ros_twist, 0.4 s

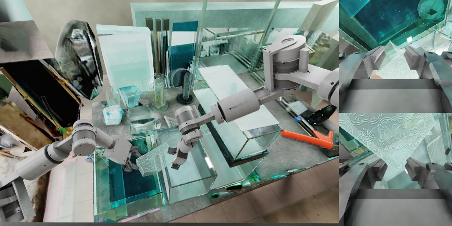R 487 -38 327, 28 11 -95, 94 -25 25, 41. L 467 148 328, 11 -37 -92, 96 -20 19, 42. Base. Camera 104 -1 1062, 68 0 -73, 0 -100 1

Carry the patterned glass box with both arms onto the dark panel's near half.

right_twist: {linear: {x: -0.056, y: 0.180, z: 0.000}, angular: {x: 0.00, y: -0.01, z: 0.01}}
right_gripper: {position: 0.041}
left_twist: {linear: {x: -0.059, y: 0.179, z: -0.002}, angular: {x: 0.00, y: 0.01, z: 0.01}}
left_gripper: {position: 0.042}
cmd_vel: {linear: {x: 0.000, y: 0.000}, angular: {z: 0.000}}
